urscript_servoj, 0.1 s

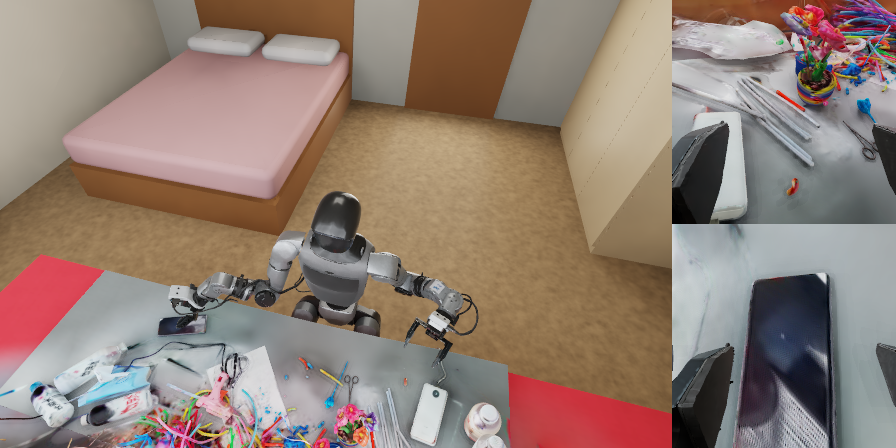R joints -33 -13 -77 -8 -25 70 16, 175 -477 51, 35 -65 -68, -91 -40 -8, 80. L joints 18 19 76 -40 -23 48 -80, 160 281 181, 89 -36 -27, -36 -93 5, 80. Camera 664 195 1141, -67 -20 -71, -28 96 0
servoj([-0.5742, -0.2209, -1.3492, -0.1324, -0.4372, 1.2187, 0.2810]) # right
rq_move(0) # right
servoj([0.3095, 0.3380, 1.3302, -0.7064, -0.3950, 0.8349, -1.3937]) # left
rq_move(0) # left

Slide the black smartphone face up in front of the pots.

servoj([-0.6605, -0.1902, -1.3335, -0.0752, -0.5259, 1.2116, 0.1707]) # right
